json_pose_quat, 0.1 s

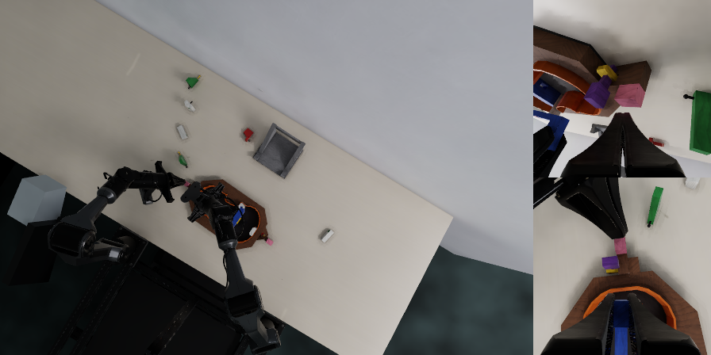R 305 143 107, 3 53 -85, 98 -18 -8, 12. L 311 238 79, 33 -55 -77, 55 77 -32, 0. Camera 399 -84 1314, 7 5 -100, 50 -86 -1
{"right": {"position": [0.305, 0.143, 0.107], "rotation": [0.206, -0.746, -0.605, -0.185], "gripper": 0.012}, "left": {"position": [0.311, 0.238, 0.079], "rotation": [0.244, 0.240, 0.908, -0.240], "gripper": 0.000}}

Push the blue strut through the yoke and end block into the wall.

{"right": {"position": [0.306, 0.146, 0.076], "rotation": [0.180, -0.714, -0.649, -0.191], "gripper": 0.000}}
